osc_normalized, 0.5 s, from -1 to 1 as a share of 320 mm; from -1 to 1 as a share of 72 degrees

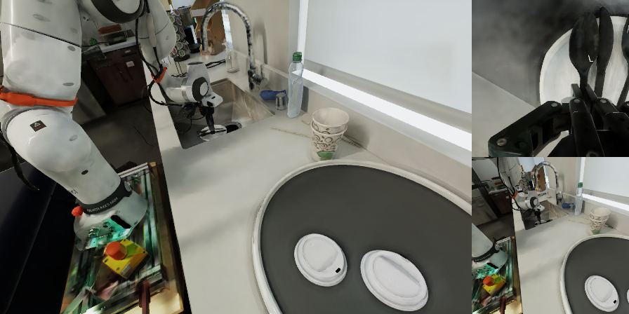R 416 359 -132, -3 1 -100, 21 98 0, 7. Camera 276 -495 435, 20 71 -67, 91 -39 -15

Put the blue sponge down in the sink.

[0.000, 0.000, -0.001, 0.001, 0.003, 0.001, 0.50]
